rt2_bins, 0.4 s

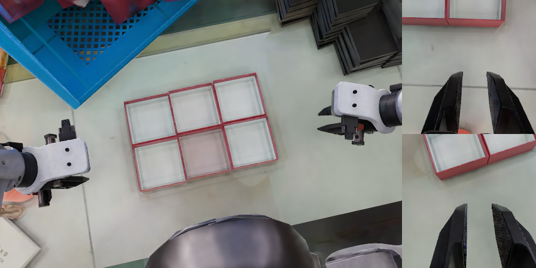R 216 -224 103, 19 58 -79, 95 -33 -1, 21. L 215 190 109, 0 -44 -90, -100 -1 1, 22. Camera 105 16 708, 22 -5 -98, -21 -98 0

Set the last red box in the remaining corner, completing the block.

0 128 128 128 128 128 127 186 128 128 128 128 128 128 187
